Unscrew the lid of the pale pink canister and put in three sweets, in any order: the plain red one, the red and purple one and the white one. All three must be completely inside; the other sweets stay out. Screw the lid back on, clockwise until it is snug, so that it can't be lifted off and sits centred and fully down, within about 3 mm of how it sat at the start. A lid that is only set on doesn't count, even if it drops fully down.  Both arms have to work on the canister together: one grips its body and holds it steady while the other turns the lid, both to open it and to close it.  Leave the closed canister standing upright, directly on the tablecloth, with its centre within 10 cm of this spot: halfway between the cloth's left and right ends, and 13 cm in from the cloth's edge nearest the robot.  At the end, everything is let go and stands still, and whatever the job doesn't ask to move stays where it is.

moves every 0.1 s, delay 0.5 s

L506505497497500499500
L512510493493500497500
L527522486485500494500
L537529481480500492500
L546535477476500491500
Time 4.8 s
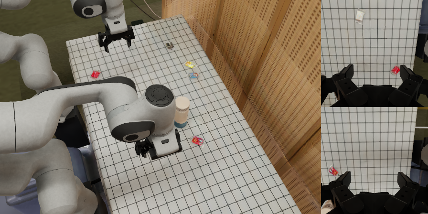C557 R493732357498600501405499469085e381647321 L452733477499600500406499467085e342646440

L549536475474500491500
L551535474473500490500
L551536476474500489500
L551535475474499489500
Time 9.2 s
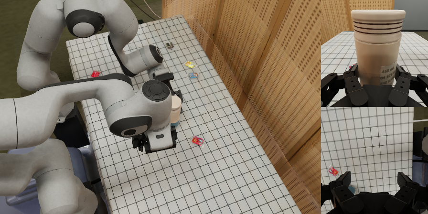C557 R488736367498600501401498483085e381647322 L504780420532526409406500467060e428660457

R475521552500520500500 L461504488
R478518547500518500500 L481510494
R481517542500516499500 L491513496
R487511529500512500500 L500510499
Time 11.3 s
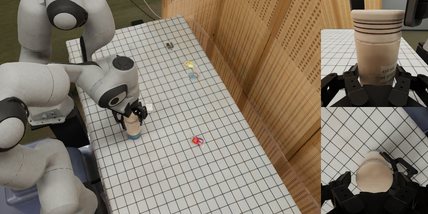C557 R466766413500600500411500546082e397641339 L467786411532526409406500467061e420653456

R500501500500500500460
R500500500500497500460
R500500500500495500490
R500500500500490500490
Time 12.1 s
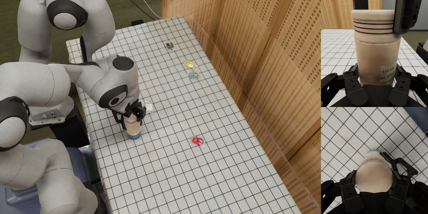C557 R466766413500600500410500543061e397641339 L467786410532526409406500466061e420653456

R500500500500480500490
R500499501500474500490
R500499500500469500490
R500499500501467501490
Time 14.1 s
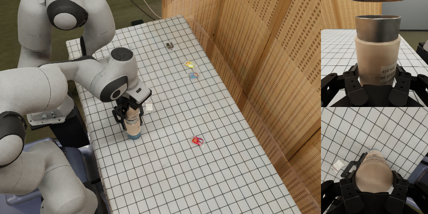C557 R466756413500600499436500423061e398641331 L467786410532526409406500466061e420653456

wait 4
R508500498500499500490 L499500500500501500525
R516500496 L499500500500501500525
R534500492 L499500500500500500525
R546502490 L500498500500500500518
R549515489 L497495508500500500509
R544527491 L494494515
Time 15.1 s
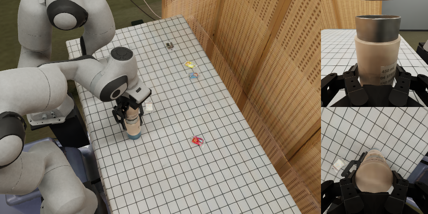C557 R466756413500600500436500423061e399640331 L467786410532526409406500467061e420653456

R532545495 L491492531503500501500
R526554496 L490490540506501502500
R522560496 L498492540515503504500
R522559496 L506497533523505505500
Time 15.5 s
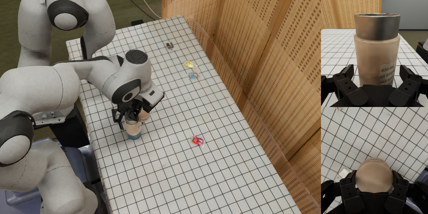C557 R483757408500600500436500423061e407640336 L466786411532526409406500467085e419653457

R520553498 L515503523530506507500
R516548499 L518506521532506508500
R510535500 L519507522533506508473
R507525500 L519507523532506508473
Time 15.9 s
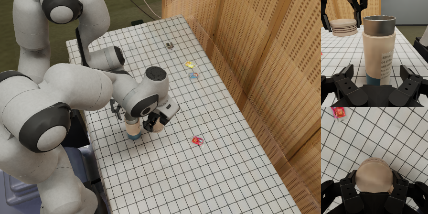C557 R494778405499600500436499423061e427641345 L464783426530537412405502469085e410648458

R503513502 L518506524533506508477
R501508502 L518506524533506508486
R500503501501500500524 L516506522530505508495
R501501500501500500524 L510505515518503505500
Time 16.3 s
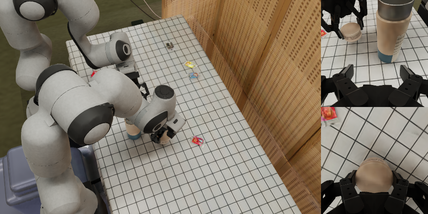C557 R500798403499600500436499423061e445647352 L472786437517576437402506480081e399643454

R501501500501500500524 L509503514516502504500
R500501501500499500517 L506502511513502503500
R499501501500499500509 L507502509512501503500
L506502508510501502500
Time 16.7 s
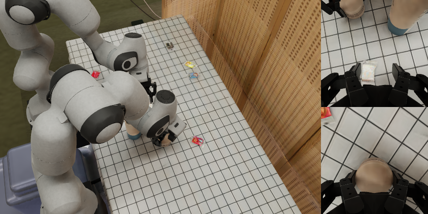C557 R500802404500600500436500423061e450650354 L479788445505597476400503491058e399643450

L503501508507501501500
L501499502
hold
hold
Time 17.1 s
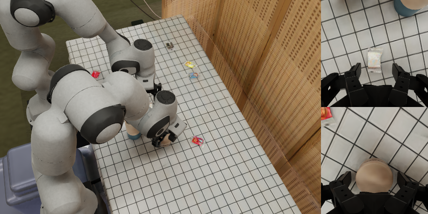C557 R501802403500600500436500423084e450650354 L482789449501600493400501494058e401644449

hold
hold
hold
hold
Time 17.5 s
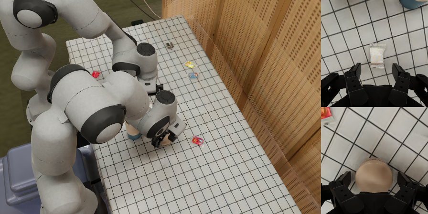C557 R501802404500600500437500423085e450650354 L483789451500600501400500495058e403644449

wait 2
R501492500 L500505497
R502484500 L501510492
R513474499500498500500 L502520488
R524471499500496500500 L503526486
R544480499500493501500 L503525491
R555490500500491501500 L503520495
R559497501500491501473 L502512499
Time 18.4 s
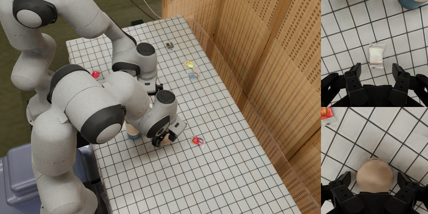C557 R501800404500600500437500423085e449649353 L483791450500600501400500495058e405645448

R556498500499492501473 L502509499
R538497501499494501476 L502506500499500500488
R525498501500496501485 L502505500499500500488
R508500501500498500494 L502503500500500500491
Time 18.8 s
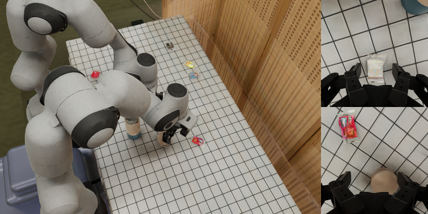C557 R518790403501600501444501417085e450649350 L483800446500600501400500495058e412648446

L501503499
R498499500 L501503499500500500460
R498499500 L501502500500500500460
R499499499 L501502500500500500460
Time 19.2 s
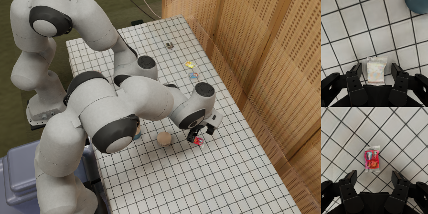C557 R536790403500600500452500412058e459655351 L483803446500600500400500495046e414650445

L500502500500500500463
L500502500500500500464
L500502500500500500464
L500502500
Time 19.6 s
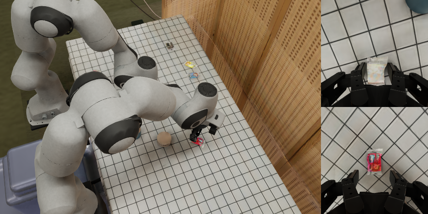C557 R536790403500600500452500412058e460655351 L483803445500600500400500495037e415650445

L500502500
L500503500
L500503500
R500508500500499500500 L500494500499499500490
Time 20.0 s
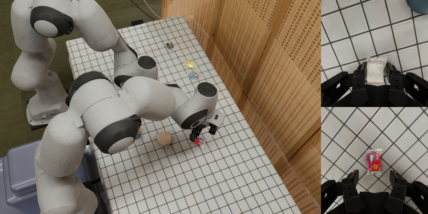C557 R536790403500600500452500412058e461656351 L483803445500600500400500495036e414649446

R500516500500497500500 L500486500498499500490
R501528501500496500500 L498467496491498498490
R502533502500496500500 L496456492486498497490
R503524502 L492449487478497495490
R503513501 L491448482473495495490
R502504500500500499488 L491448477468494493490
R501504501500500499488 L491448479467494493490
R501504501500500500491 L491450479468494492490
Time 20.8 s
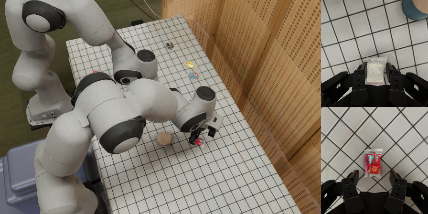C557 R535799403499600500457500410058e464658352 L483791444503599489400502492035e404645448

R501504500 L490450480469495492490
R502502500500500500460 L487457475470495493490
R501503500500500500460 L484463473470494494490
R501503499500500500460 L481481468474494495490
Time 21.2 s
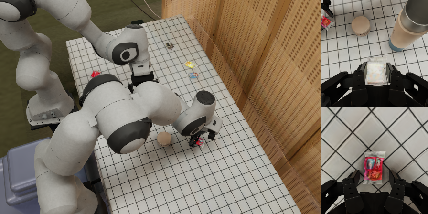C557 R536803403500600500457500410046e467661353 L479769435513585448402504482035e384640451

R500504499500500500463 L478491464478495495490
R500504499500500500463 L483500471485497496490
R500504499500500500463 L489501481491498497490
R500504499 L497501494497499499490
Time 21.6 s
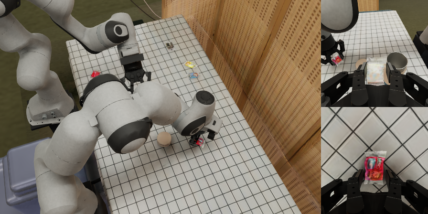C557 R536803403500600500457500410040e467661354 L475751426524555420404503473035e373639453

R500504499 L499503498
R500504499 L501502502
R500504499 L501502502
R500504499 L500502501
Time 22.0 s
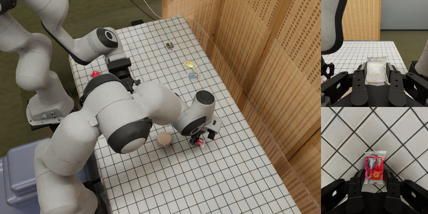C557 R536803404500600500457500410037e467661354 L467746413532527409406500467035e370639455

R500504499 L500502501
R500504499
R500504499
R500504499
R500504499
R500504499
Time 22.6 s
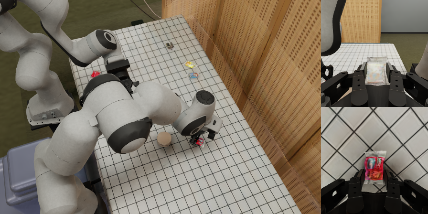C557 R536803404500600500457500410036e467661354 L466747412532527409406501467035e370639455

R500496499501501501490 L500506500
R499488499502501502490 L500511500
R491470500506504506490 L501521500
R482457503510506509490 L501525499
R467453504515509514490 L501522499
R458456505517511516490 L501514500
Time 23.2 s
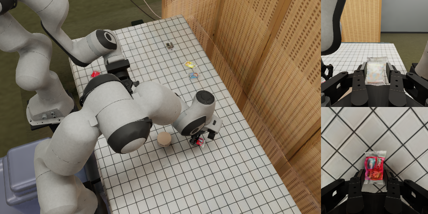C557 R536803403500600500457500410036e466660352 L466747412532527409406500467035e372639455

R452459507520512518490 L502504500499500500523
R451457508521513517490 L501500500499500500523
R450457508521513518490 L501498500500500500523
R450458506520513517490 L500498500500499500516
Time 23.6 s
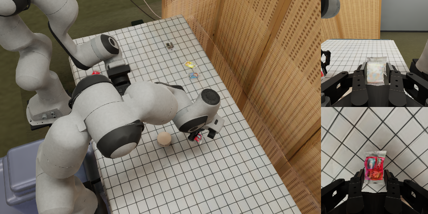C557 R529787405488598514447506415036e458653347 L466757412531528409406500467035e381639455

R451458507520512517490 L496497507502501500507
R452458506520513517490 L493495514504502500500
R450464505520513518490 L486494531509504500500
R448470504520513517490 L480496542512506500500
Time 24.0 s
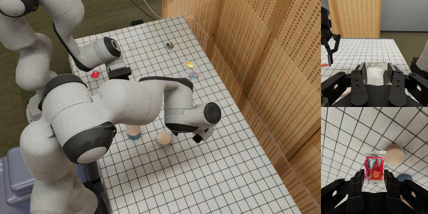C557 R509769408470584546429513431036e442644341 L467758412531527409406499467051e385640455

R448485503518512515490 L473505550515508501500
R450493503516511514490 L470513551517509501500
R464501502511508510490 L468520552518510502500
R477502500507505506490 L468520551517509501500
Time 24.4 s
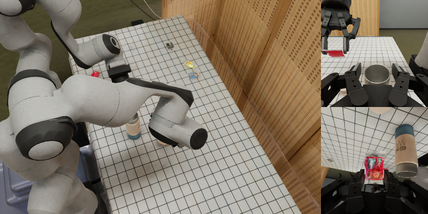C557 R488751412463556574414510450036e423640341 L464757418528534410404502471058e380639455

R493500500502502502490 L468522552517509501500
R498499500 L468522551517509501500
L467522551517509501500
L468522552517509501500
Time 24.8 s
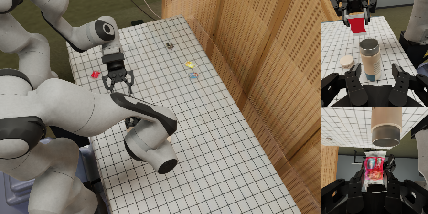C557 R468747413467529590406502465036e411639341 L453762440517555418401507484058e371639456

L468522552517509501500
L468523551517510501500
L468523551518510500500
L467524551518509501500
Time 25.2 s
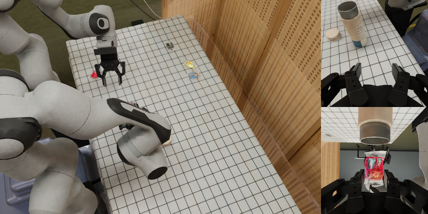C557 R466747413468526591406501467036e409639341 L440772463506574434400508500058e369639456

L470522547516508501500
L472520544514508501500
L481514532511506500500
L487509520507503500500
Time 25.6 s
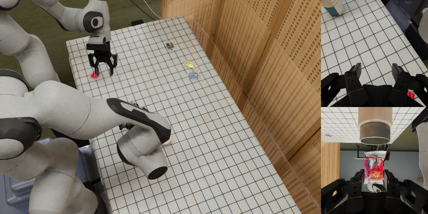C557 R466747413468527591406501467036e409639341 L429780482498588452401506514058e369639456

L495504507503501500500
L498501503
L500500500
hold
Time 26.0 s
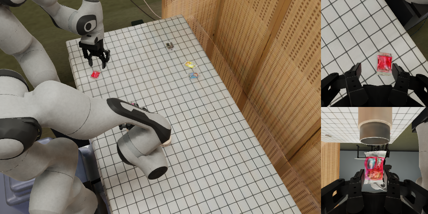C557 R466747413468527591406501467036e409639341 L416789503493597475404500528058e372639459

hold
R500505500 L499504496
R500511500 L497508491500501500500
R500521501 L494517485500502500500
